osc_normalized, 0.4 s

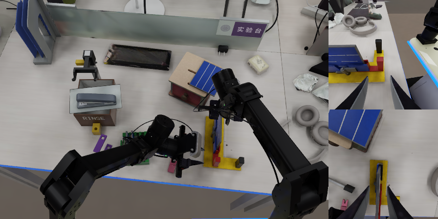R 388 -192 130, 26 -3 -96, -11 -99 0, 33. L 262 -116 81, -11 -89 -44, -99 12 1, 42. Camera 1 0 953, 44 0 -90, -1 -100 -1

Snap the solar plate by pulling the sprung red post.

[-0.145, -0.084, 0.049, 0.125, -0.162, 0.374, 0.12, 0.000, 0.000, 0.000, 0.000, 0.000, 0.000, 0.05]
